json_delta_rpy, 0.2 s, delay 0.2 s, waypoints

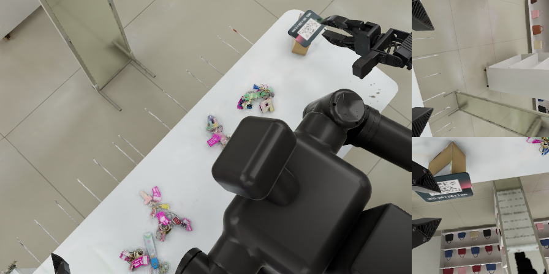R 150 -566 168, 89 -6 -46, 44 -18 88, 38. L 374 444 234, 74 -29 -61, -36 -93 1, 103. Camera 44 194 1316, 16 -23 -96, -81 -59 0

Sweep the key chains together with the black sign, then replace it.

{"right": {"position": {"x": -27.0, "y": -31.9, "z": -7.4}, "rotation": {"roll": -7.7, "pitch": -1.7, "yaw": 2.2}}}
